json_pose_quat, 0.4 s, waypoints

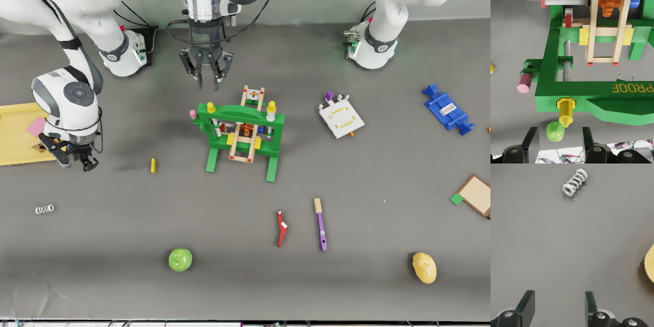R 501 -558 131, 22 -44 -87, -70 -69 17, 45. L 368 -88 374, 48 -6 -87, 14 99 0, 39. Camera 827 39 1061, -32 -4 -95, 0 100 -4
{"right": {"position": [0.501, -0.558, 0.131], "rotation": [0.168, 0.899, -0.356, 0.192], "gripper": 0.045}, "left": {"position": [0.368, -0.088, 0.374], "rotation": [0.251, 0.067, 0.966, -0.016], "gripper": 0.039}}

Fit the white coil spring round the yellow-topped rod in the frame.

{"right": {"position": [0.587, -0.659, 0.111], "rotation": [0.062, 0.833, -0.545, 0.075], "gripper": 0.046}, "left": {"position": [0.369, -0.085, 0.373], "rotation": [0.252, 0.068, 0.965, -0.012], "gripper": 0.040}}
